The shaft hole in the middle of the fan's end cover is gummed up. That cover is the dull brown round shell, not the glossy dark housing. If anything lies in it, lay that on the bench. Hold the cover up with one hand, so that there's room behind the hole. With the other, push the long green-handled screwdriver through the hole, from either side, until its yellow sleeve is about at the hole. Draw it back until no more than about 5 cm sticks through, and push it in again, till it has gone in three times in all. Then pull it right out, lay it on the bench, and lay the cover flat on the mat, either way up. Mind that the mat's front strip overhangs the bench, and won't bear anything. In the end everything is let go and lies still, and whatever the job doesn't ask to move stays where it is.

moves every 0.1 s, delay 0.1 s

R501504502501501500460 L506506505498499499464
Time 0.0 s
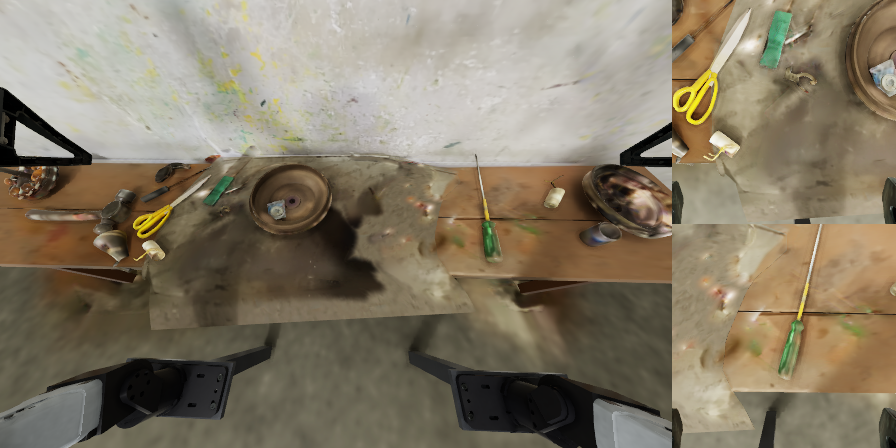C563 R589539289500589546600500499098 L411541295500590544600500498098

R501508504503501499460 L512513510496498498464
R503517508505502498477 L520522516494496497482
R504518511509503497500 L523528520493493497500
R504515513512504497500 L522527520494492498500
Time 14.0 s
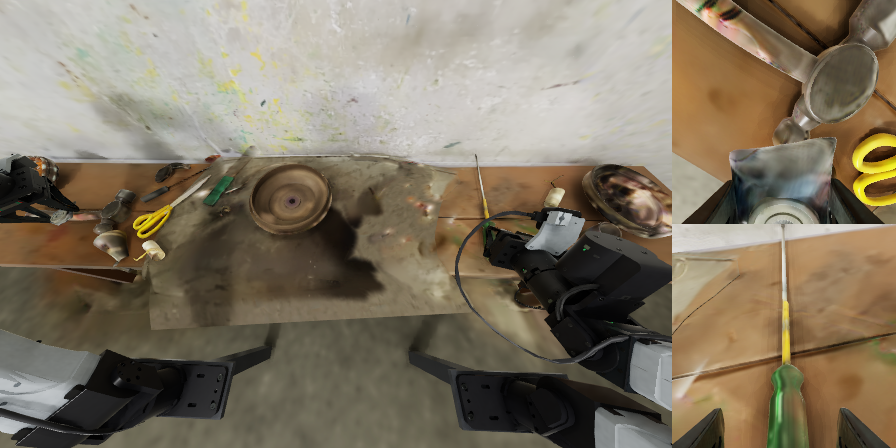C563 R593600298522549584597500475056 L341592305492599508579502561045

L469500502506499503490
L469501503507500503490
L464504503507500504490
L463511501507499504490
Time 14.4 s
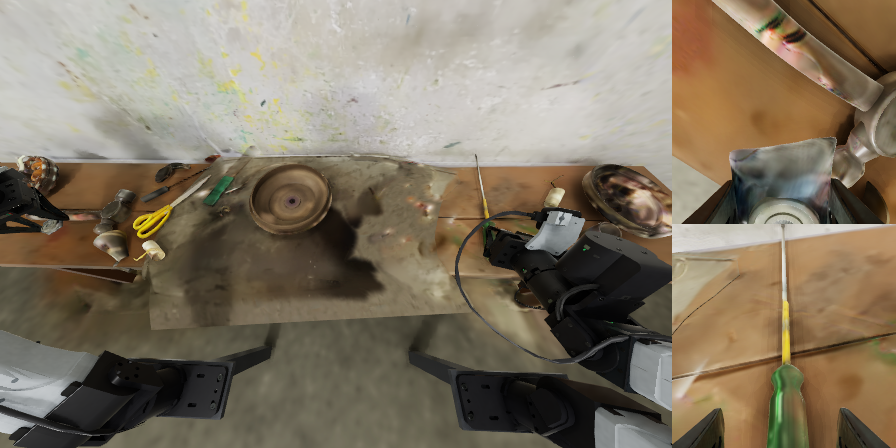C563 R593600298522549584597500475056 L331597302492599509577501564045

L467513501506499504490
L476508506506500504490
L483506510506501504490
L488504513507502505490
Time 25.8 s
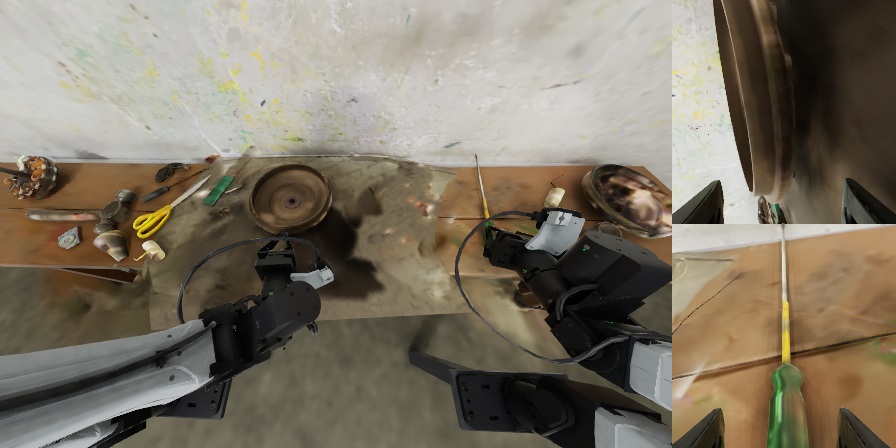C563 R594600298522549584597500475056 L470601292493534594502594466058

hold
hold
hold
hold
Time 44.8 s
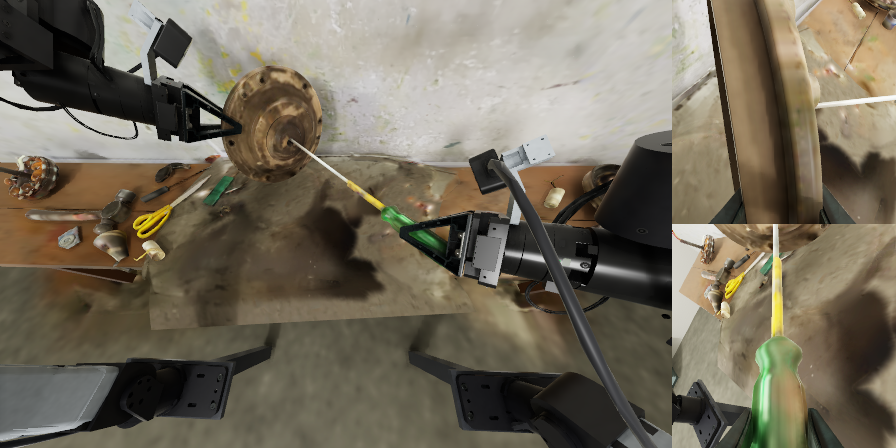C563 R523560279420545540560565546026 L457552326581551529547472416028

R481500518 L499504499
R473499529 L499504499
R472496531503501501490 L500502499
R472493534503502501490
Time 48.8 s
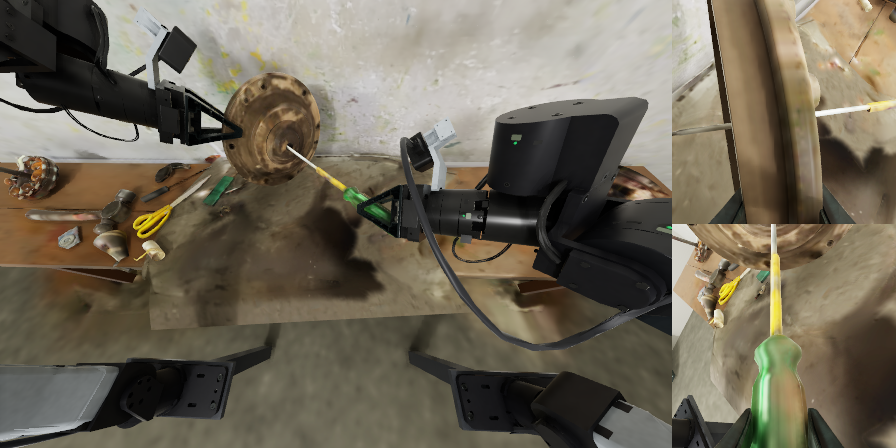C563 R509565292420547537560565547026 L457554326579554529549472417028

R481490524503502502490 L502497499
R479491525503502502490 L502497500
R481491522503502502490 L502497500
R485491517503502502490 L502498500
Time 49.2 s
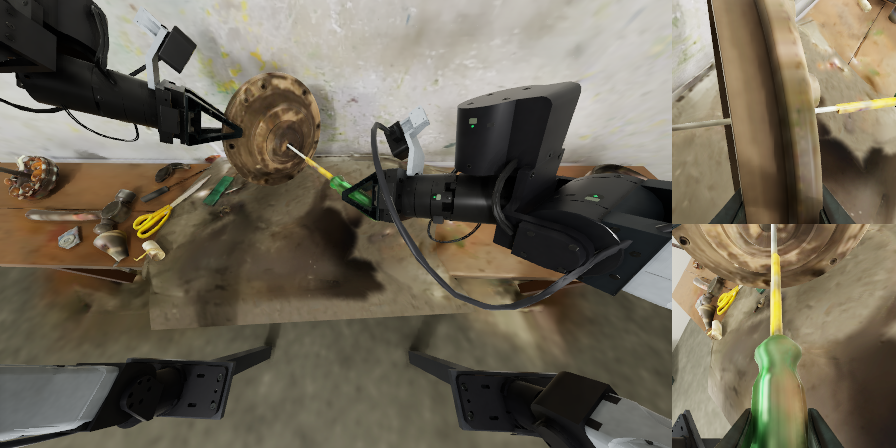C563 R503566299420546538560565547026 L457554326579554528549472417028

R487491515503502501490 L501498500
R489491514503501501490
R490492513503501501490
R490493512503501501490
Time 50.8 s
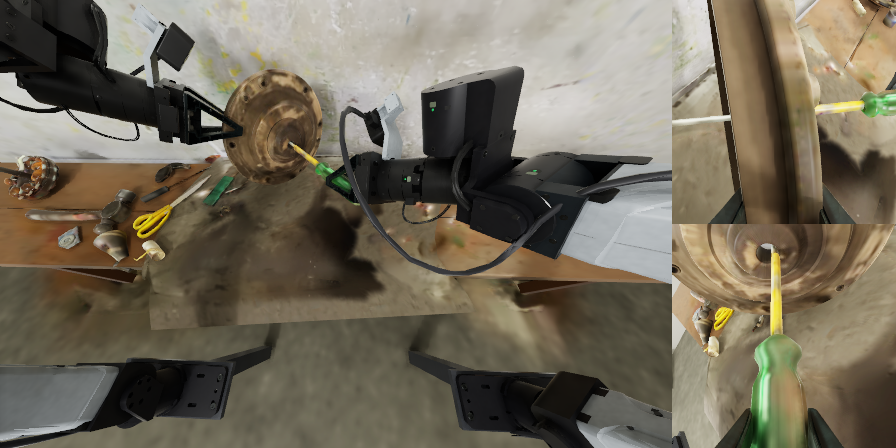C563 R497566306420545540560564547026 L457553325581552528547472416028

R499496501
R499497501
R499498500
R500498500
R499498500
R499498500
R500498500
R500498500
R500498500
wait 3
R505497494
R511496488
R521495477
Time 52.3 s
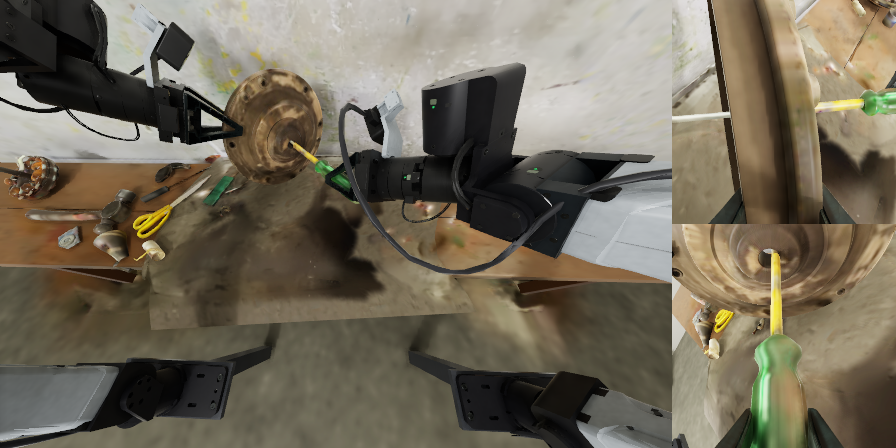C563 R497565306420545541560564547026 L457553325581552528547472416028

R530494468
R530495467
R531495467
R531496467
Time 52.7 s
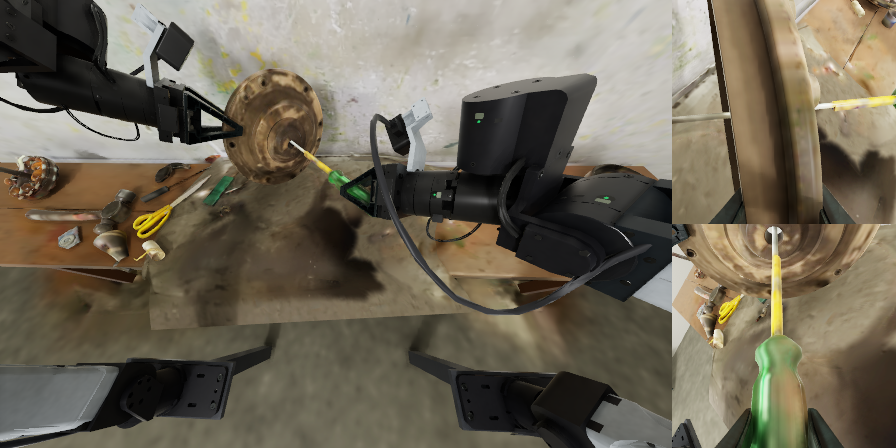C563 R504563298420544541560564547026 L457553325581552528547472416028

R534497464
R525498472
R525498472
R527498471
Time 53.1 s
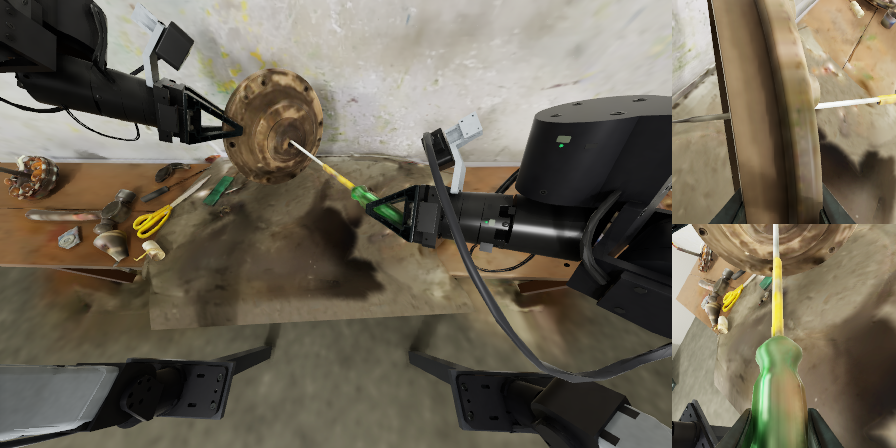C563 R513561288420544541560565547026 L457552325581552528547472416028

R532499466
R525499473
R524500473
R526500472
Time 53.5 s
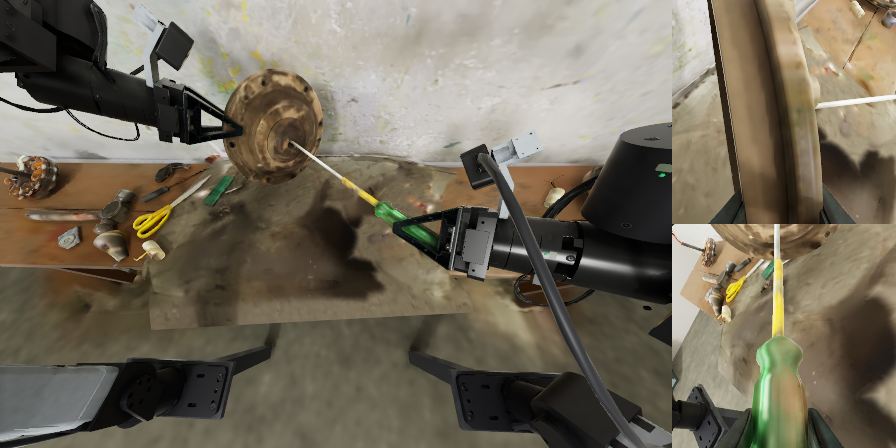C563 R521560280420544541560565547026 L457553325581552528547472416028

R531501466
R524502474
R524503475
R527505475501498497490
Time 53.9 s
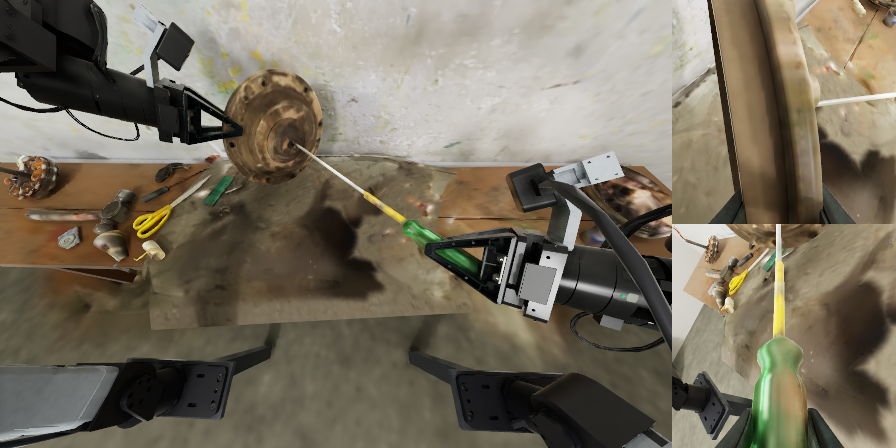C563 R530558272420543542560565547026 L457553325580552528547472416028

R526506474501498497490
R525514477499496495490 L503501499502501502490
R525520484498494494490 L505503499504502504490
R528523497500495492490 L507507498507503509490
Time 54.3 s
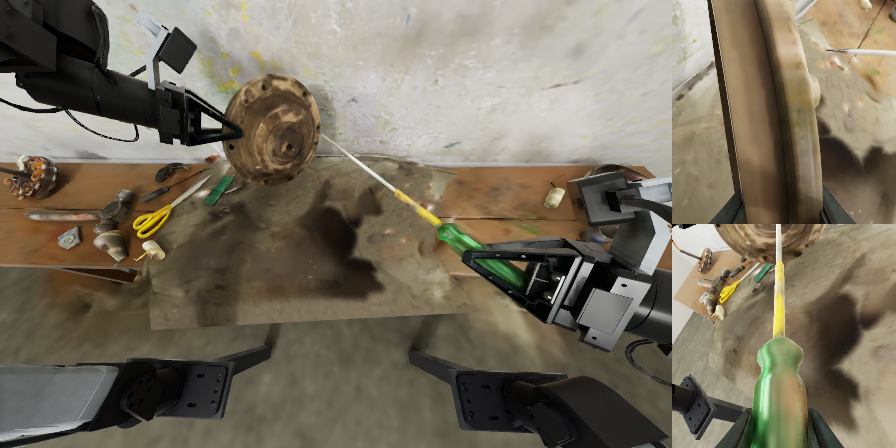C563 R540557269424542550564559549026 L456554325579555529549473417028

R527523504502494492490 L508511498509504512490
R517518502503492494490 L509510497509504511490
R516516503505491495490 L508509496511504512490
R518515506506492495490 L506507497514503513490
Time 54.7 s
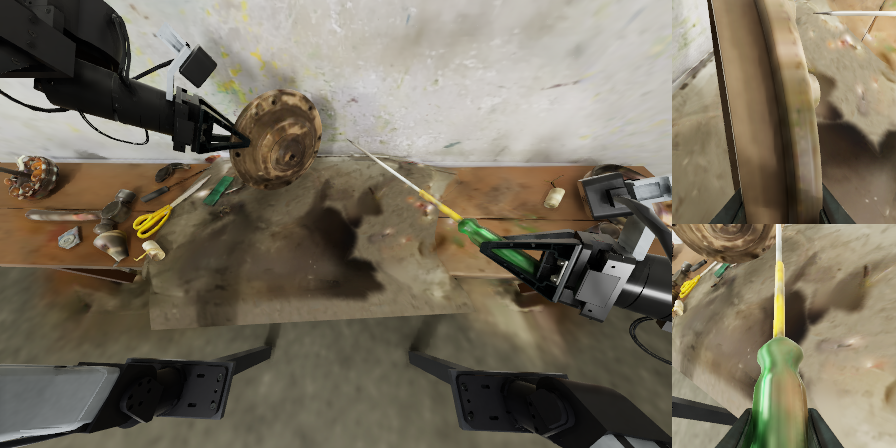C563 R551564275430549553572551548026 L458559325573562528549480415028

R521515509507493495490 L505505498516503515490
R522516510507493495490 L506501498517503515490
R522517510508493496490 L506499500518503515490
R522516512509494496490 L505500501519503514490
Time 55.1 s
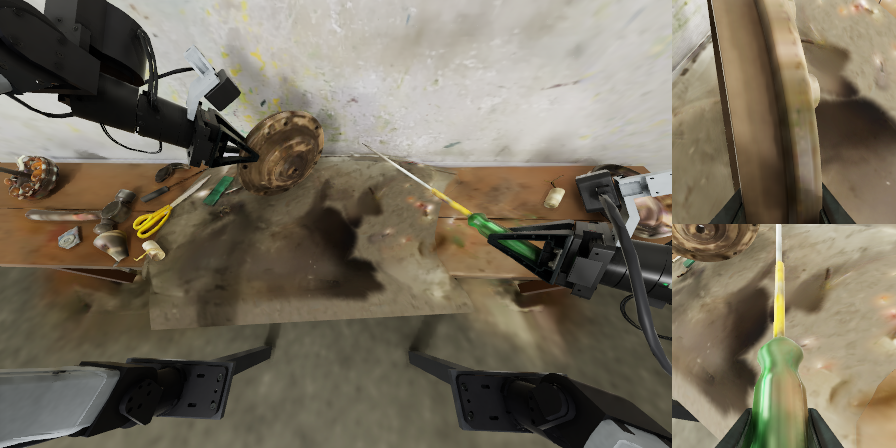C563 R561570281435552555576541551026 L460564323565570529548492412028

R512509507508494498490 L502497503516502511490
R512509507508494499490 L501498504517501511490
R516512508507495499490 L502497505518501512490
R522518511506496499490 L503499504520501513490
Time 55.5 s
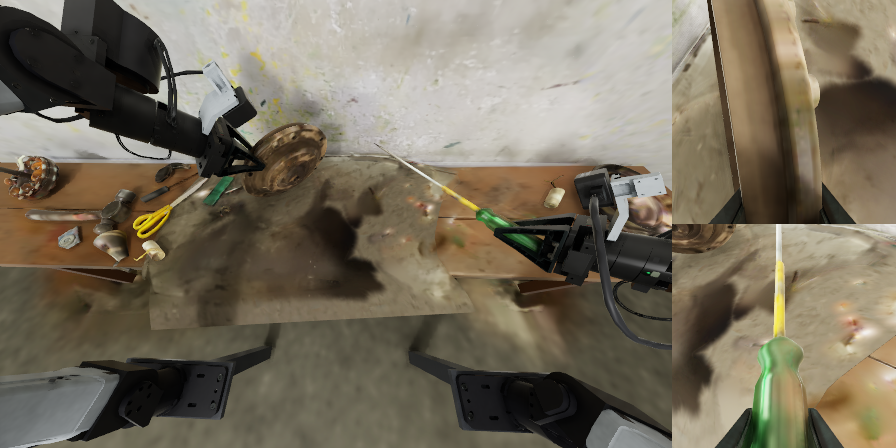C563 R570575287439553558578530555026 L462568321558575532545504411028

R515513506505496500490 L503494506518501511490
R514511506507496500490 L502494508519500511490
R516513507507496500490 L501494509520499511490
R522518510507497500490 L501495508522499513490
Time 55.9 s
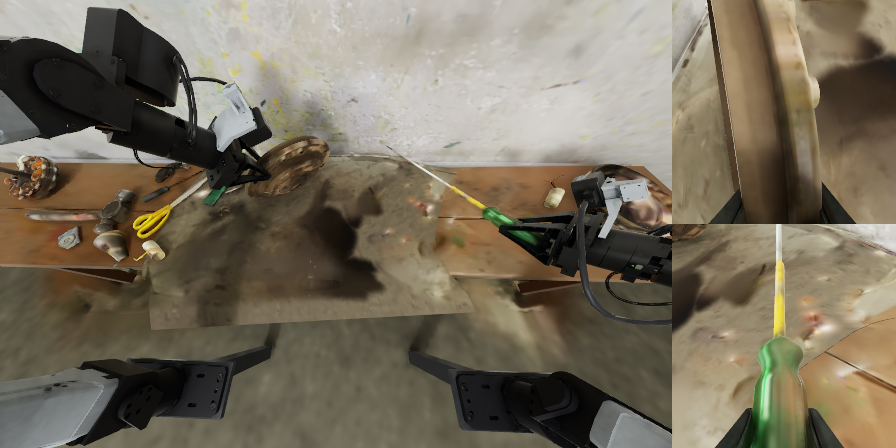C563 R579581291443554561580521556026 L463572319551578536540515410028

R514514506505497501490 L500492509520499510490
R513513505506497501490 L500491511521499511490
R515515506507497500490 L500492513522498511490
R520522507506497501490 L500494512524498513490
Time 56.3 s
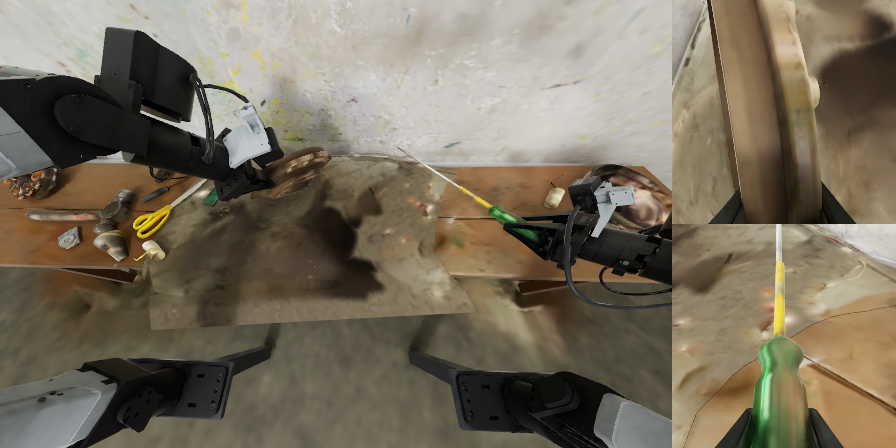C563 R587588296447554565581512557026 L465576317545579541535527410028

R513517503504497502490 L498491512521497510490
R511517503505497502490 L498492512522496511490
R511519503506497502490 L498494512523495512490
R512523503505498503490 L497494512524495513490
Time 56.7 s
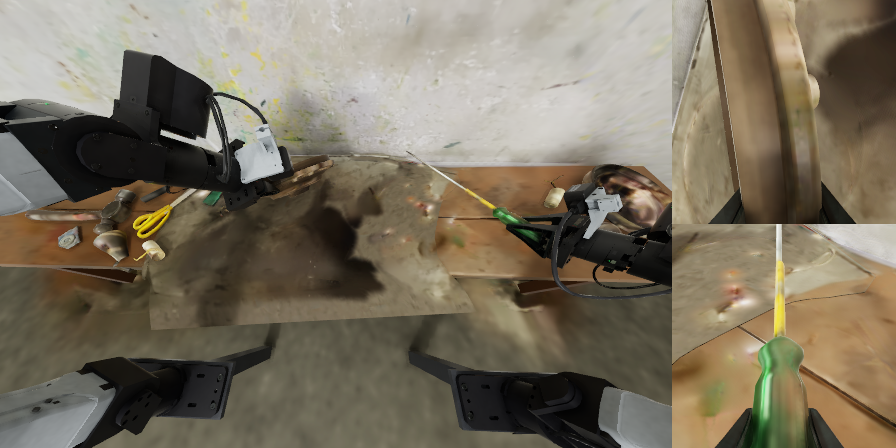C563 R596595300450554568582504557026 L467579316538579548529539413028

R509529500504498504490 L497496510527494515490
R503530499504498504490 L496498510529493516490
R496529496503498505490 L496499508532491517490
R491527493502498507490 L495498508533490517490
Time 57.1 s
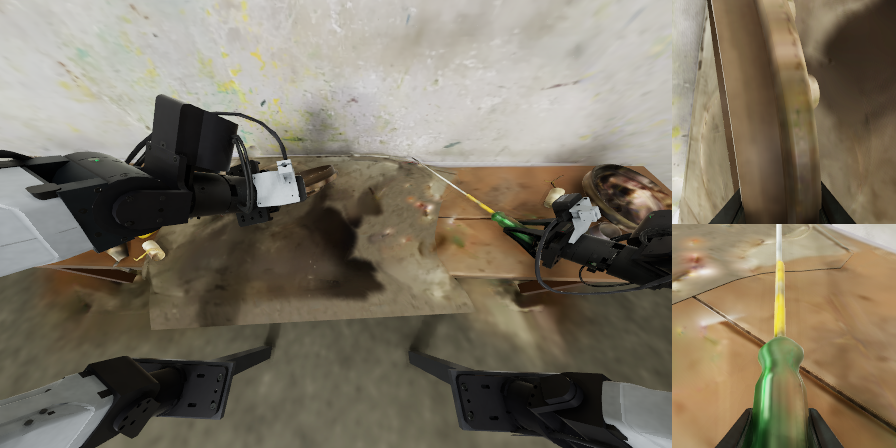C563 R603605303454554570582497557026 L469584312529576559518556419028

R486521490500497509490 L493497508534488516490
R485516489499497510490 L491495508535486515490
R484509488499498510490 L489493507536484514490
R483506486497498511490 L488491507538482512490
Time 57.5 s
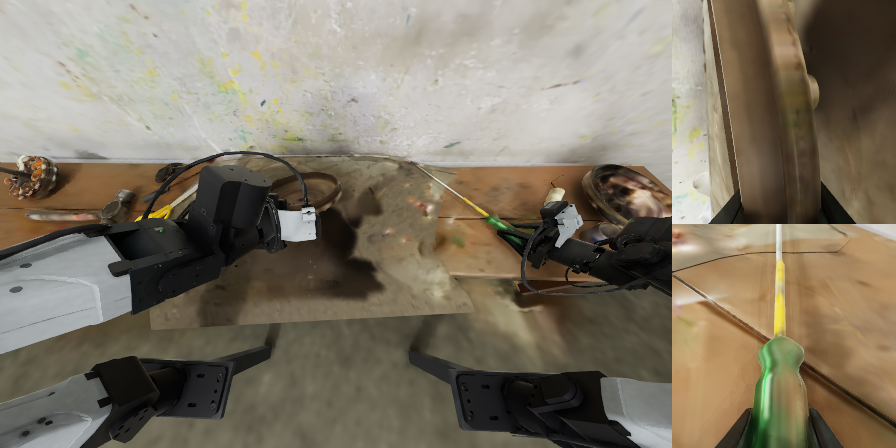C563 R604610304455553572582493557026 L472593307519567572504572431028

R482506485496498511490 L486490507537480509490
R482506485496498512490 L483490506536479507490
R482506485495498512490 L481491507531480503490
R482506485495499512490 L479492507525481501490
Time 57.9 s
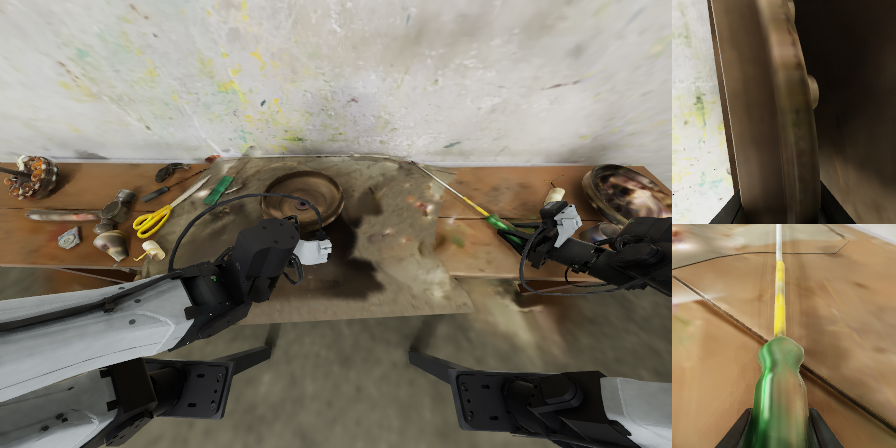C563 R604610304455552572582491557026 L474599305511551586495586450028

R482506485495499512490 L477493506520482499490
R485504488496499510490 L477489504516484499490
R490502493497499507490 L477491503514485499490
R495500497498499504490 L478493502512486499490
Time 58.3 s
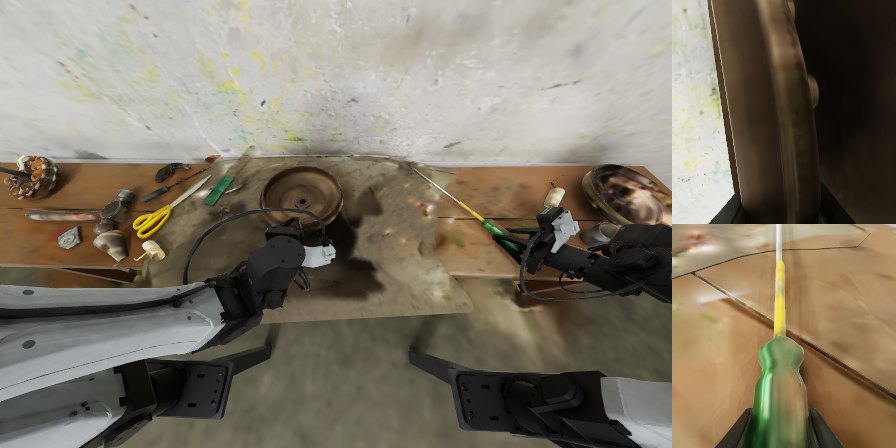C563 R601612301450551570581499558026 L474602306507541591496591459028

R498500498 L478495502511486500490
L478497500509487500490
L477498499508488501490
R502499502 L477500498507488501490
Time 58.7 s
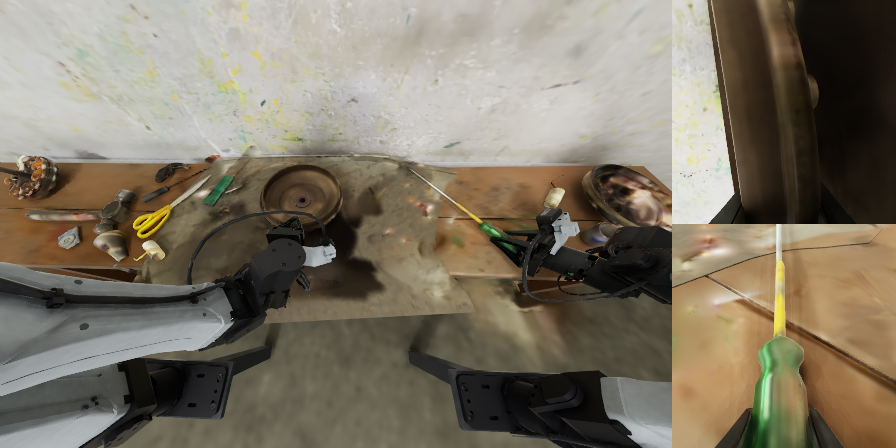C563 R599612300448550569581504558026 L474603306506538592499593462028

R502499503 L477502498507488501490
R503498503 L477502497506488502490
R502499502 L477501496505489502490
R501499502 L477500496504489503490
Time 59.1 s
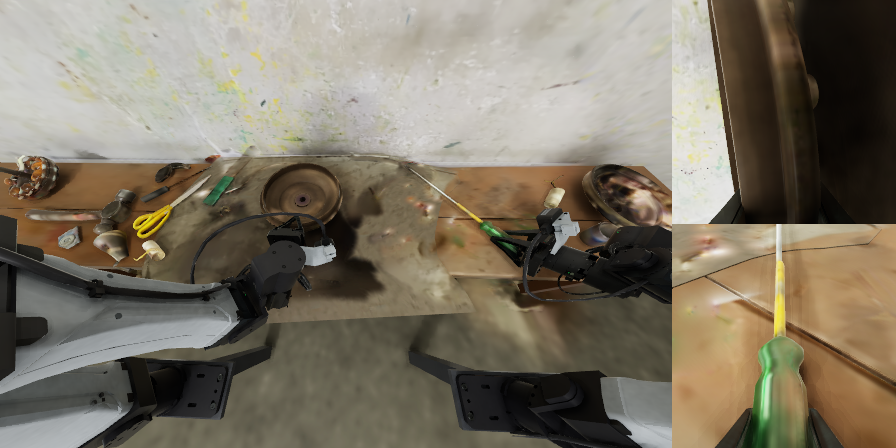C563 R600612300448550569581503559026 L474603307506535593501594465028

R500500500 L477500496504489503490
L477500496504489503490
L477500496504489503490
L478500496504489503490
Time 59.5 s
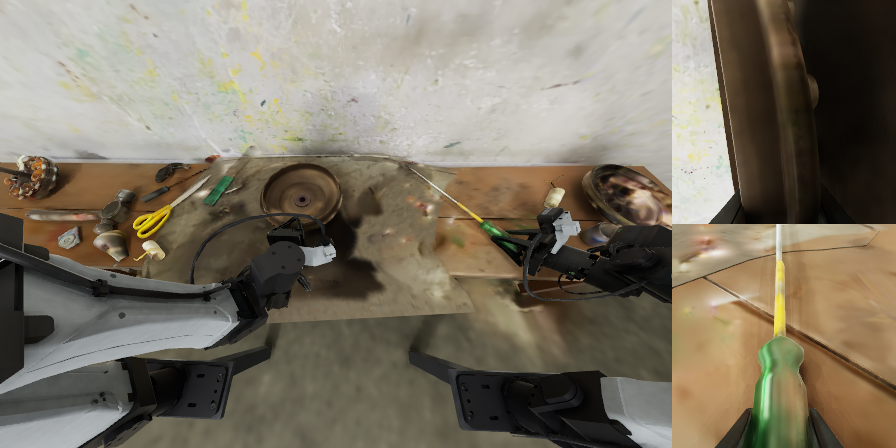C563 R600612300448550569581503559026 L474603307506535594501594465028

L479499498503490503490
L482499499503491503490
L485498500502492503490
L488498501502493503490
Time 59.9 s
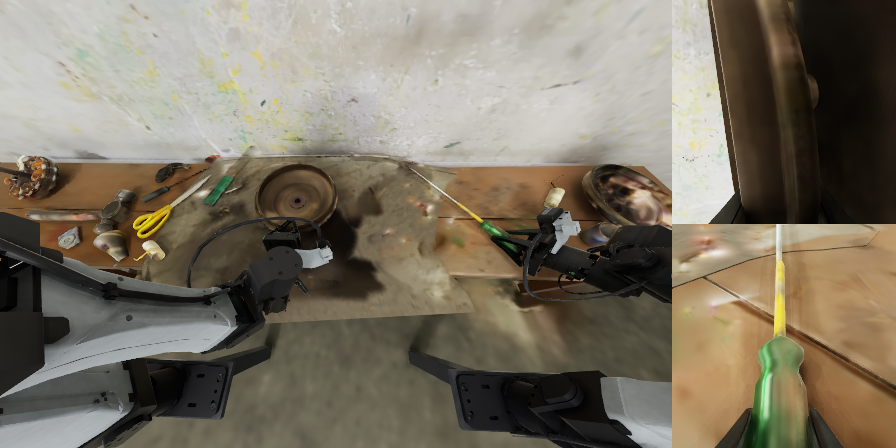C563 R600612300448550569581503559026 L471604306501533594501594467028

L492498501501495502490
L495498501501497501490
L499497501
L501497501
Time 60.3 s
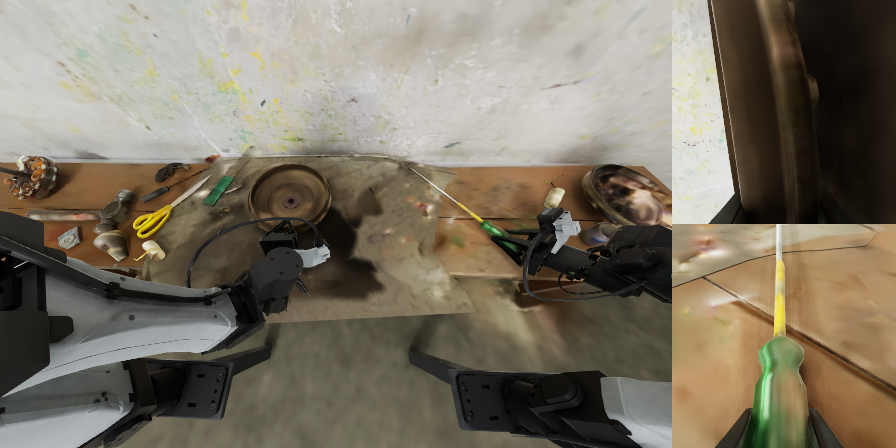C563 R600612300448550569581502559026 L468604306496532594500595468028

L502497502
L502497502
L502497502
L502497501
L502497501
L502498501
L502498501
L502498501
R501500500500501500531 L502498501501501499532
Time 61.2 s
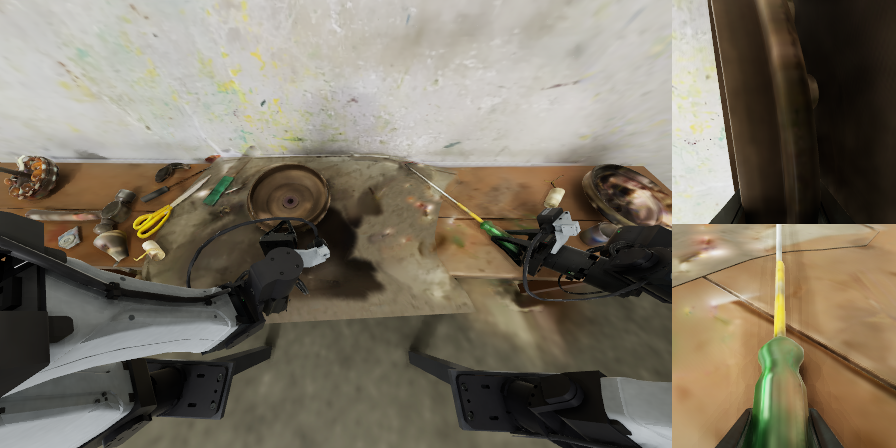C563 R600612300448550569581502559026 L468604306495532594500595468028

R501500500500501500531 L502498501501501499532
R501500500500500500526 L502499501500501499527
L502505498497502502500
L501508497496503503500
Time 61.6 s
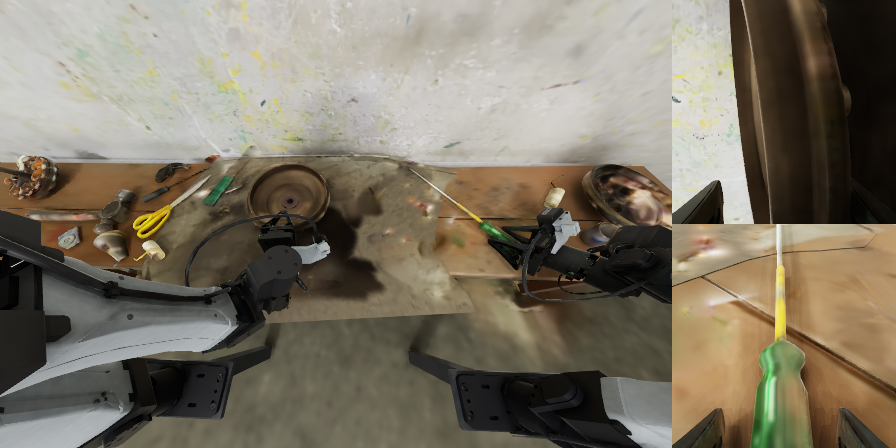C563 R600612300449550570581501559056 L468601307495529596504596472059

L501509497496503503500
L501509497496503503500
L501508497497502503500
R500496500 L500506493497502502500
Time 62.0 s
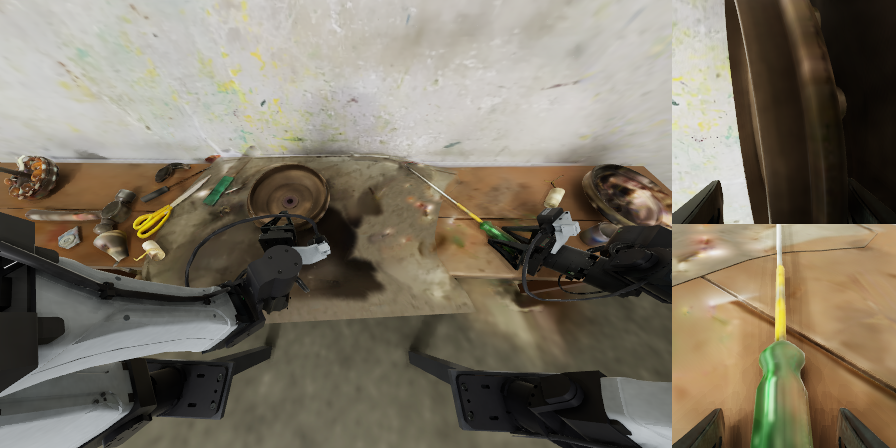C563 R600612300449550570581501559056 L469602307495530595503595470059

R500491501 L501503490
R501481502 L502500481
R502472503 L502497473
R501465502 L501492467
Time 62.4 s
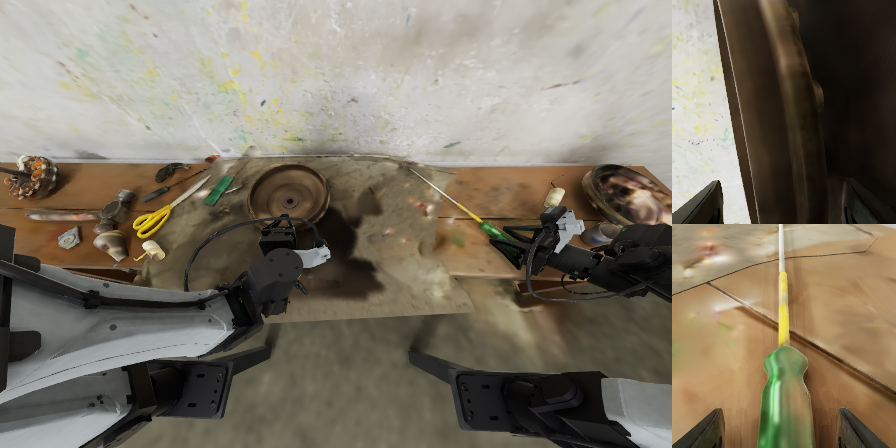C563 R600609300448550570581502559056 L469602304497532595500595468059

R500462500 L497489466500497500500
R498464499 L494483470501495500500
R497467498498500502500 L491479473500494501500
R496478497497500503500 L488482480500494503500
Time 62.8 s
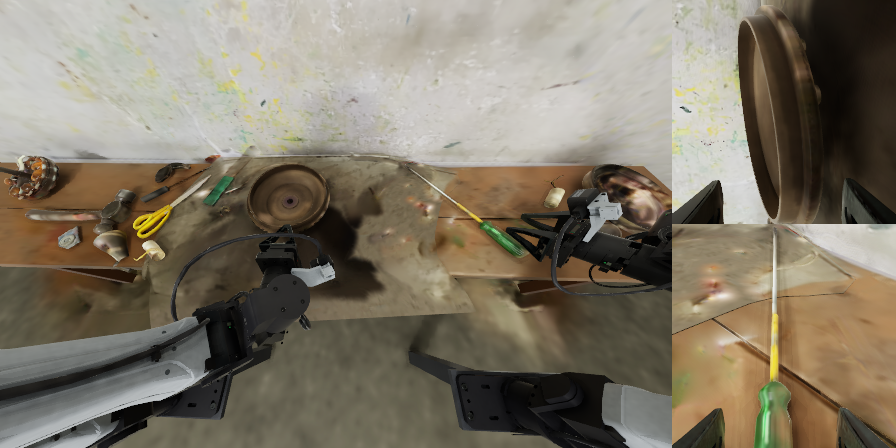C563 R601596301450550571581499559056 L473596294501531595502595469059

R496487497497500503500 L489485486500495504500
R497494498498500503500 L491490491500495504500
R498496499 L493493492500496503500
R499494500 L496492494500497502500
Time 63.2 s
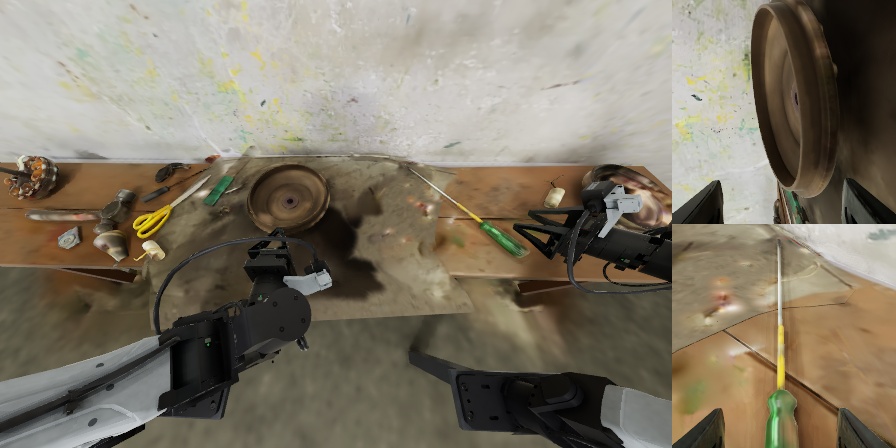C563 R600592300449550570581502559056 L471591290498532595501595468059

R500493501 L497492495501497501500
R501493502 L497491496502497500500
R502494502 L498490496502498500500
R501495502 L498488496502498499500
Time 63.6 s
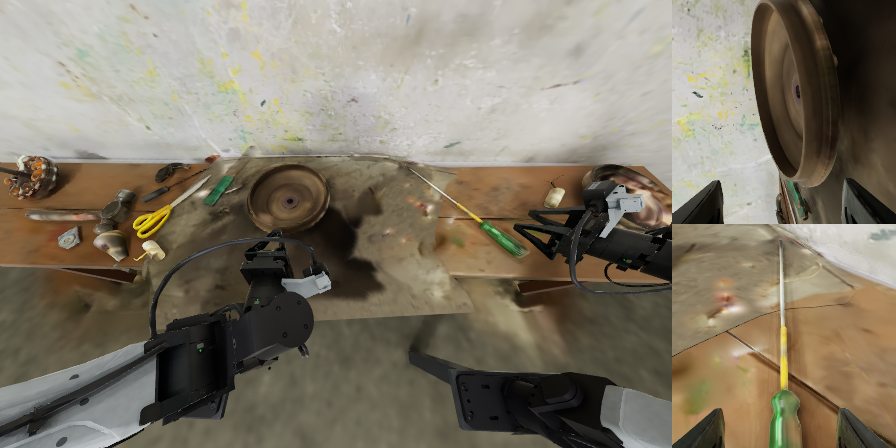C563 R600592300448550570581502559056 L470590288497533594500594467059

R501496502 L499489497502498499500
R501496502 L500492498502497499500
R502496502 L500495499502497500500
R501497502 L500496500502498500500
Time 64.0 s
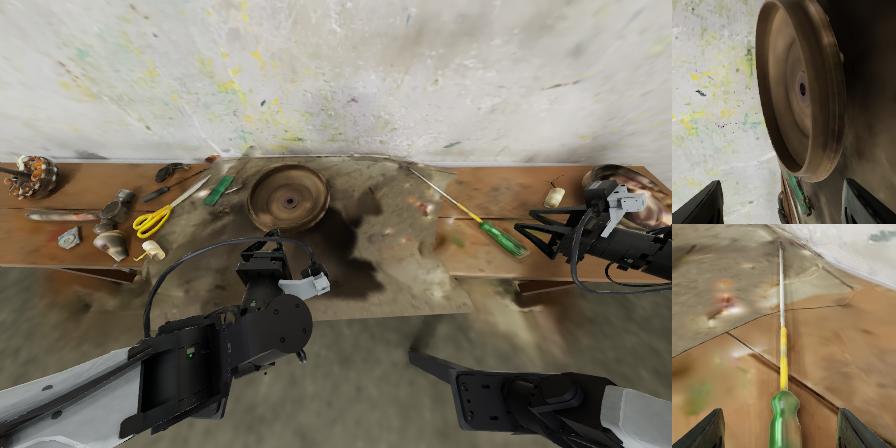C563 R600591300448550570581502559056 L470588287497533594500594467059

L500496500502498499500
L500496500502498499500
L500497500
L500498500
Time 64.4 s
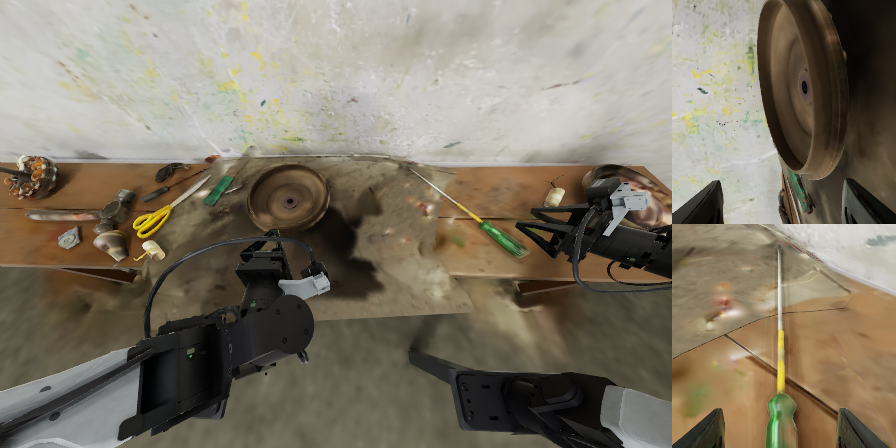C563 R600590301448549570581501559056 L470587287496532595501595468059

hold
hold
hold
hold
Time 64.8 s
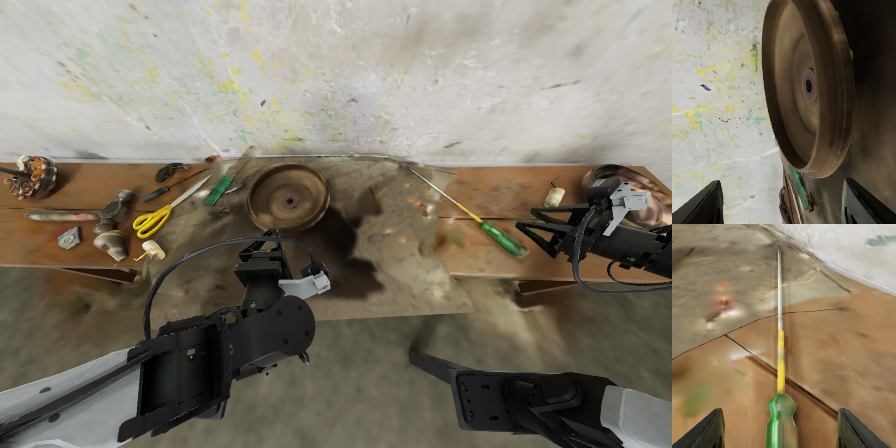C563 R600590301448549570581501559056 L470587287495531595502595469059

hold
hold
hold
hold
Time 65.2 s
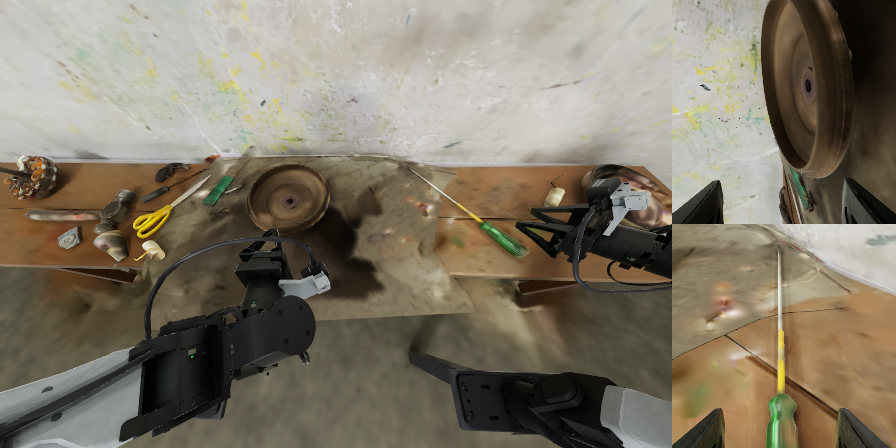C563 R600590301448549570581502559056 L470587287495531595501595469059

hold
hold
hold
hold
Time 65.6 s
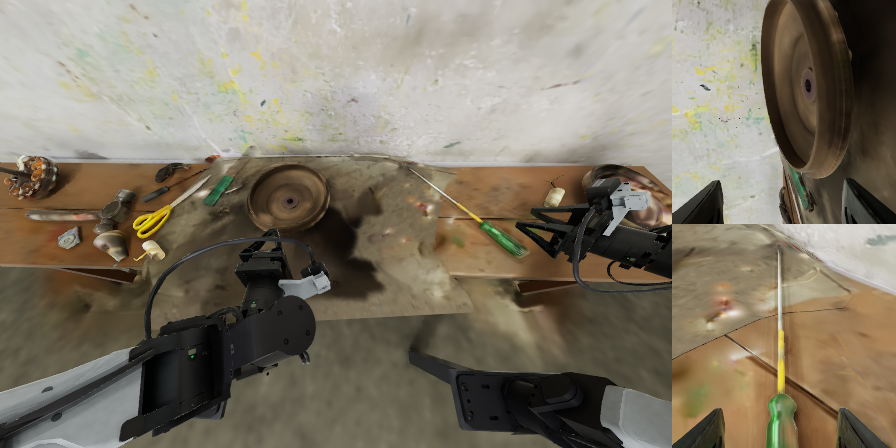C563 R600590301448549570581502559056 L470587287495531595501595469059

hold
hold
hold
hold
